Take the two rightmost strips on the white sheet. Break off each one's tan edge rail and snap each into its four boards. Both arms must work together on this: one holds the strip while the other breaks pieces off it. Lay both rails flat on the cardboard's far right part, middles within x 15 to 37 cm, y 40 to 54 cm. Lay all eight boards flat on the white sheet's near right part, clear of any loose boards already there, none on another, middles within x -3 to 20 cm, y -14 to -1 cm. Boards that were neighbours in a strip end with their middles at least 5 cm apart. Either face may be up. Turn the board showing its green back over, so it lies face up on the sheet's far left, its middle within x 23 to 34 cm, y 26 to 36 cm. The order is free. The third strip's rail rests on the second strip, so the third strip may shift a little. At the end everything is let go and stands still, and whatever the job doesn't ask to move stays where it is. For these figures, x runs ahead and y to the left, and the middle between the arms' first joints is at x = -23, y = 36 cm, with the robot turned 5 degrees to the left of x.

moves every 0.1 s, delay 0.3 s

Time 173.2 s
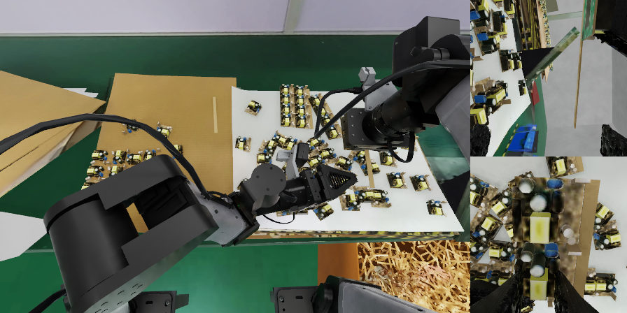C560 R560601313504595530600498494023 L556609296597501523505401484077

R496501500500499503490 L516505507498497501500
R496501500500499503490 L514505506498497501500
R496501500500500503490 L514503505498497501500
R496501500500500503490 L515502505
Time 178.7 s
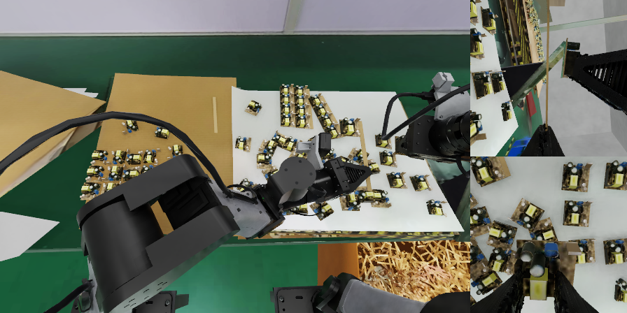C560 R585599310505592538598501483023 L567605300596498528503402483002

R544524508489501494490 L499495502
R543523509490501494490 L499495502
R540521509491501494490 L499495502
R534515507493501493490 L499496502
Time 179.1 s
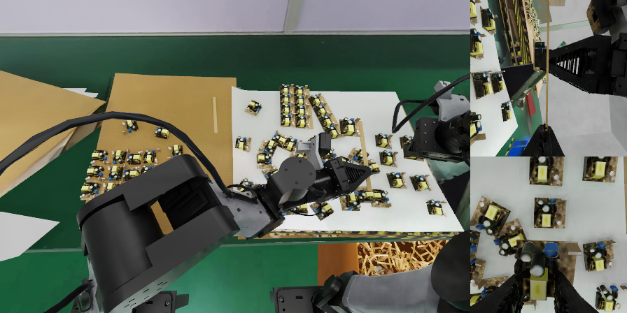C560 R597609312506597524598500479023 L567605300596498528503402483002

R528513508496500493490 L499497502
R524511509498499494490 L499498501
R523511511499499494490
R522510511500498494490
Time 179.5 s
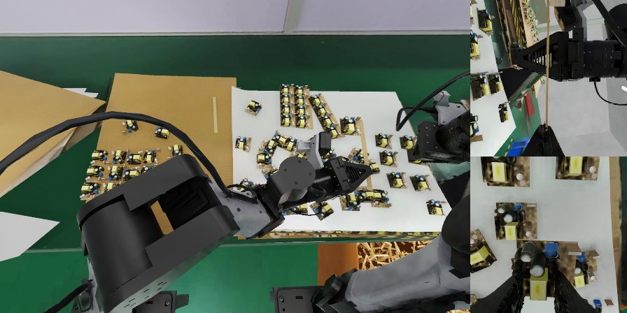C560 R605617313506599514597497477023 L567604300596497528502402482002

R521508510500498494490
R520506510500498494490
R519507509500499495490
R519507509500499495490
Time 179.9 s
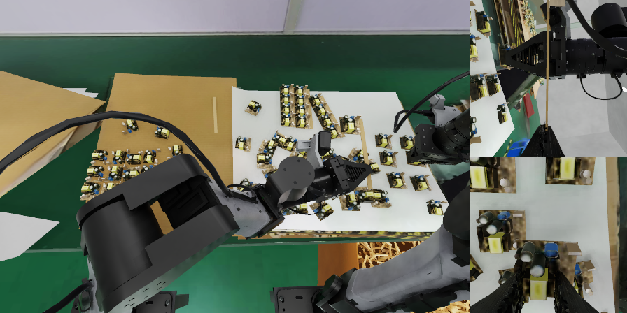C560 R607620314507599512597496476023 L567604300596496528501402482002

R518507509500499495490
R517504508501499495490
R516502507501499495490
R515500506501499495490
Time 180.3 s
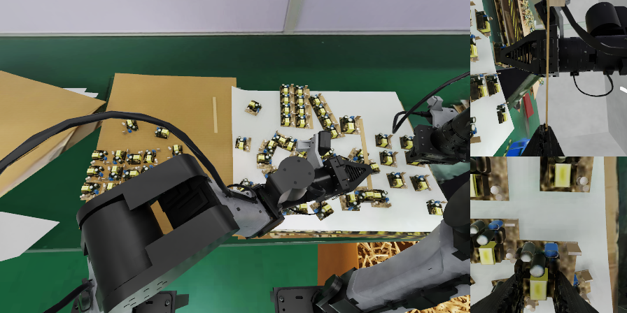C560 R608623315507599512597496477023 L567604300596496528501402482002

R515500506500499495490
R514500505500499495490
R514500505500499495490
R514500505500499496490
